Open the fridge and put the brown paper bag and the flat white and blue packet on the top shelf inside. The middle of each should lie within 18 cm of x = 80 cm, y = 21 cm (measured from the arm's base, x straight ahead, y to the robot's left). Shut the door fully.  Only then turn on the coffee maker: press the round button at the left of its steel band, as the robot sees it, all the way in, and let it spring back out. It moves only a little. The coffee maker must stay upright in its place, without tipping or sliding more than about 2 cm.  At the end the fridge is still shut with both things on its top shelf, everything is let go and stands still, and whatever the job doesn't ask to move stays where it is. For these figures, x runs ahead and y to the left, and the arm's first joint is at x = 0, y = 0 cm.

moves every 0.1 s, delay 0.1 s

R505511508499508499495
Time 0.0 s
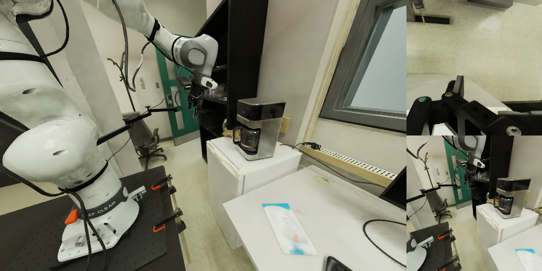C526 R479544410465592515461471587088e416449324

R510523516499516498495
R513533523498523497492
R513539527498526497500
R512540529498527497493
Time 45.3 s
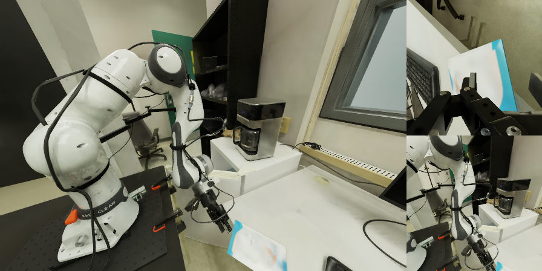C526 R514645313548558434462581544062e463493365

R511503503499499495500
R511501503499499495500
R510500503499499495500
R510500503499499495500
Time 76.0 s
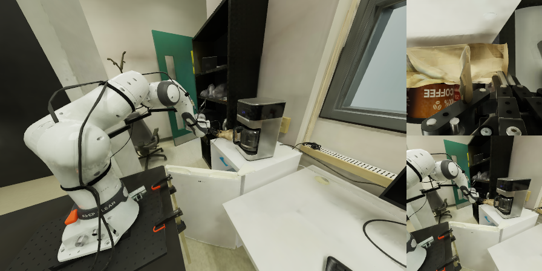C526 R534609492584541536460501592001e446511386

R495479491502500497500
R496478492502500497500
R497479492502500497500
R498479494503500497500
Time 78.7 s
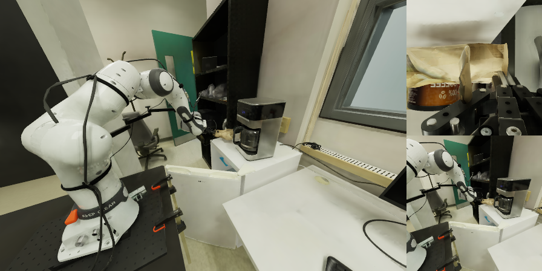C526 R525606485583540538457503590001e440499385

R465491464495498499500
R462491459495498499500
R469490465496499498500e489465483
R468489464496498498500e490465482
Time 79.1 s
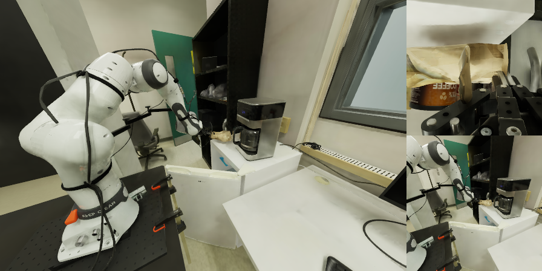C526 R517606479582542539454506589001e436492383

R466489463495498498500
R462490461495497499500
R469490468496498498500
R467489468496498498500
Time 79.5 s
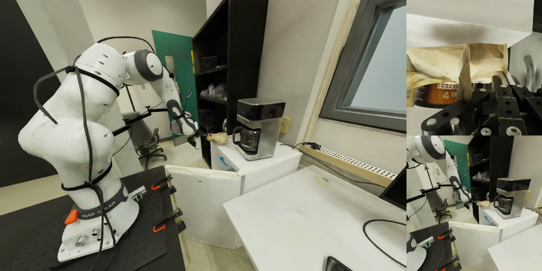C526 R508606470580544540451510587001e433485380

R465489467496497498500
R461490464496497498500e491470477
R468489470497498498500e495474479
R467488469497498498500
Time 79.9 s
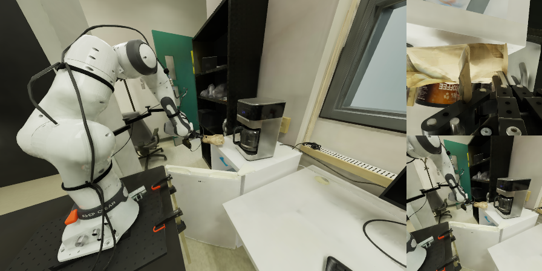C526 R498606463579546540448514584000e430479376

R468488467496497498500
R466488463495496498500
R473488469496497497500
R471488469496497497500
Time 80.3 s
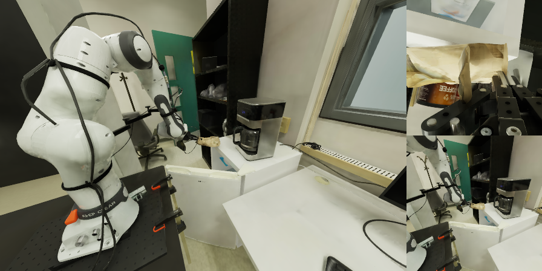C526 R488607453577549541445517582000e427473372

R468490470496497497500
R465492469495497497500
R468504473495499497500
R473516477494501498500e499501501
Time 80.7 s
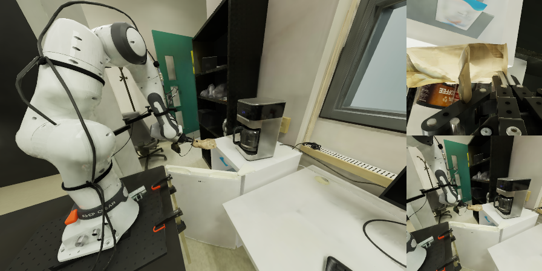C526 R478608446575551542442521579000e425470369

R483514483495503498500e502504504
R493524492495505499500
R502533498495507499500
R507543503494509499500
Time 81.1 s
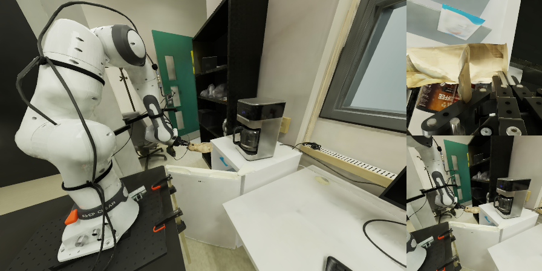C526 R473613442575553539444522579000e424472371

R507537506495507499500
R508541509495508499500
R509544509495508499500
R510548509495509500500
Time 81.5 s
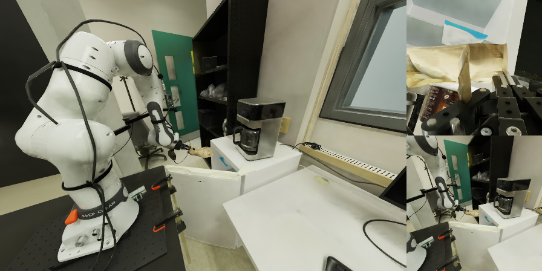C526 R474623443577555533448524582000e426479377

R519547507495511498500e521547526
R529545503496512496500
R530538501497512496500
R537531497498512495500
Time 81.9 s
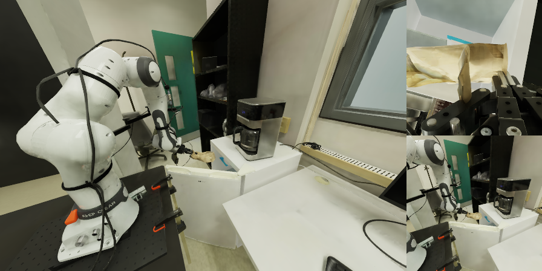C526 R481635445581554524456526586000e430490384

R541523494498512493500
R546518492499513492500
R535513493499510493500
R536513492499510493500
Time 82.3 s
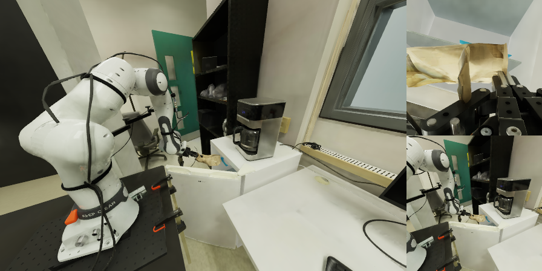C526 R491640443585550518465527590000e434498387

R538513491500511492500
R544513489500512491500
R535513490500511493500
R537514489501511493500
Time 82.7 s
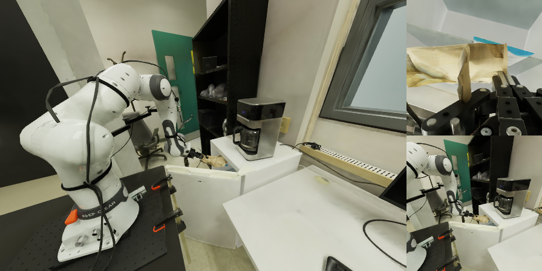C526 R502642441589543511474529592000e437504388

R539514488501512493500
R544514487502513492500e518536502
R535513489501511493500
R537514489501511493500
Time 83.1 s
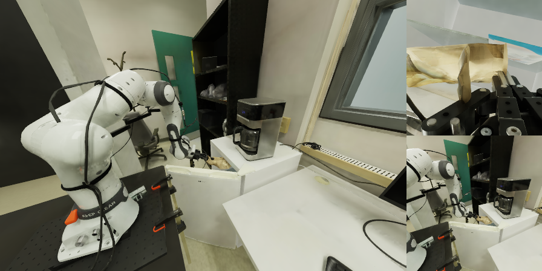C526 R515644438593536504485528595000e440512389

R540514490502510493500
R540513490502510493500
R544513491503509493500
R547512492504508493500
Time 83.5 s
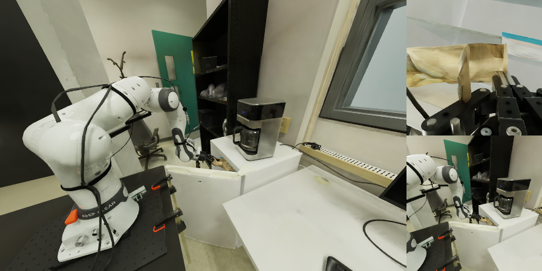C526 R526646436595531499492526596000e444519388

R539511493504506494500
R540510494504505494500
R540511496504504494500
R536510498504503494500
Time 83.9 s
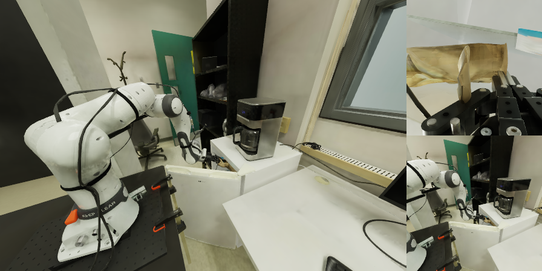C526 R538647435597525497498522598000e448526387

R534511498504503495500
R530512498504502496500e517529490
R524512499504502497500e515526490
R522512498505502498500
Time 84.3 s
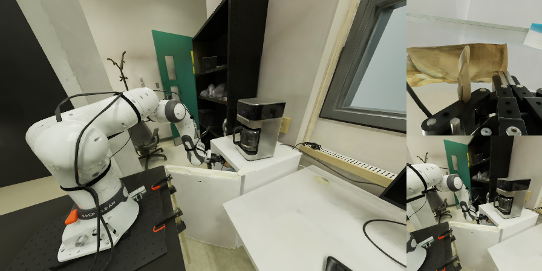C526 R547648435598521497499519598000e451531386

R518512497505503499500
R514511498505503499500
R509511499503502500500
R507511499503502500500
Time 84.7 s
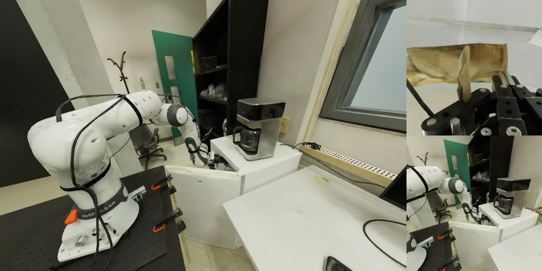C526 R553649434598519497500514599000e453535384

R508511498503502500500
R509511498504502500500e513514490
R511511497504502500500e515514488
R510510495503503501500
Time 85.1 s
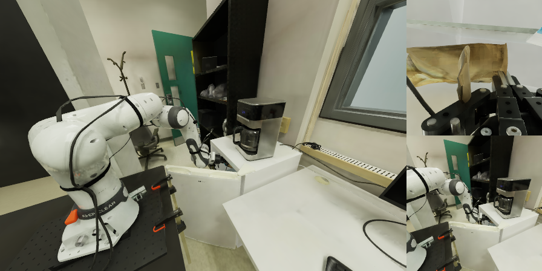C526 R554650435598519499499511599000e454537383

R508508494502503500526
R504506495501503500526
R501506497501503500523
R499507497500503500514
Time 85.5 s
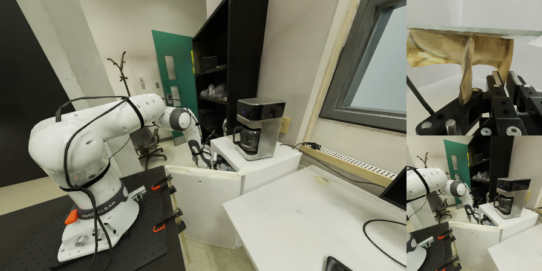C526 R557650435598519499499509600017e457538382

R499507496500503500505
R500507495
R501505495
R501502497
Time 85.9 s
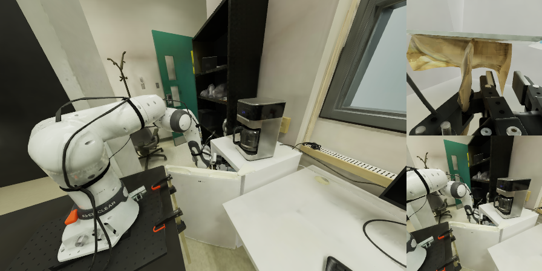C526 R556652434598519497501508600027e457539381

hold
R500498501
R499498502
hold
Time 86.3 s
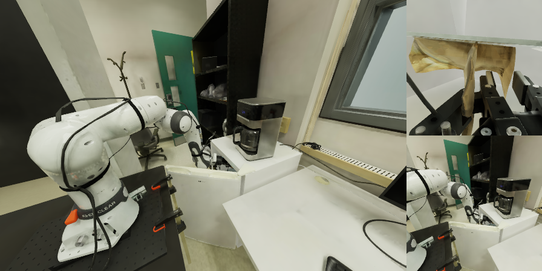C526 R557652434598519496502509600027e457540381

hold
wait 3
R485499499498499501500
R470498499495499501500
R456496499492498502500
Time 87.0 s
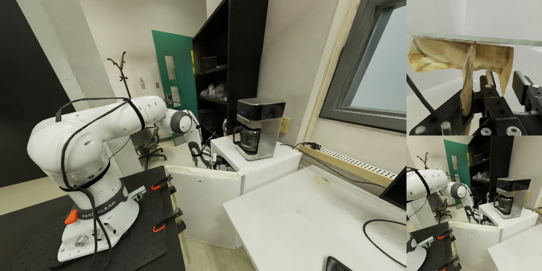C526 R555653434598519496502510599027e456540381

R447492500491498503500
R456489498493499503500
R457484496492499505500
R458482494490498508500e495453504
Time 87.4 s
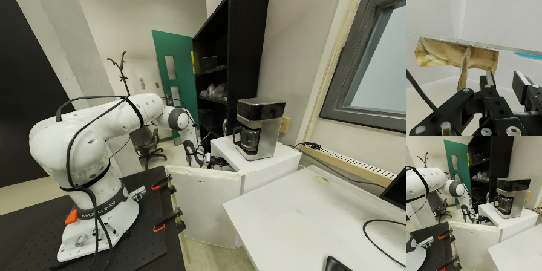C526 R543654436598521498499517599027e454536384

R454480492488498510500e496448502
R463481490490499508500
R463477487490499510500
R462475484488498511500
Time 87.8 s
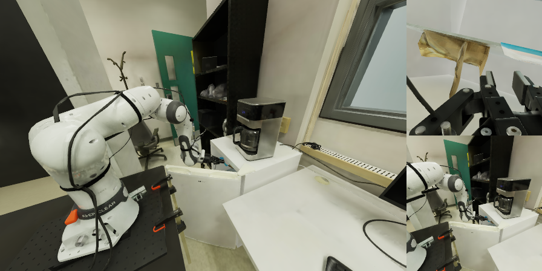C526 R530651438596528499493527596027e452526385

R461474483488497512500
R458466479486495516493
R457458475485494519493
R457450470483493521492
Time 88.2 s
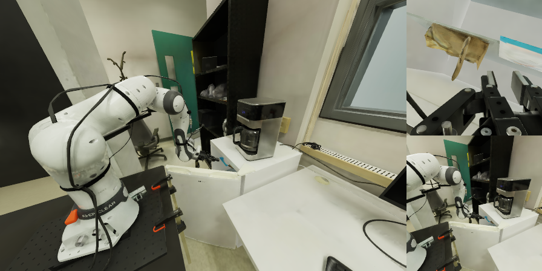C526 R520646438593537499486537592022e450515384

R456445467483492522500
R455443464482491522493
R454443463482491522500
R453444463482491522492
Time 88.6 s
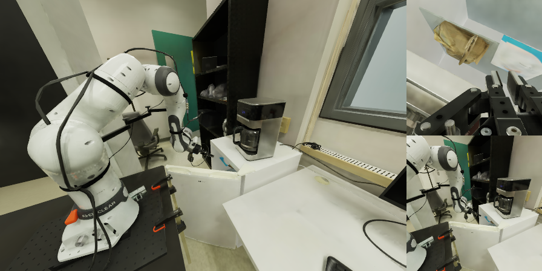C526 R509633434584555500469548582013e449494377

R453445464483491521500
R455448463483491521493
R457450463484490520500
R462458460485489518495
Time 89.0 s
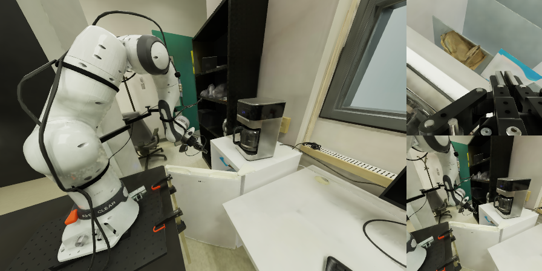C526 R496619428571571496450554568005e445476365

R466464457485487517500
R472474452486485516500
R477481449487484515500
R483489445488482513500
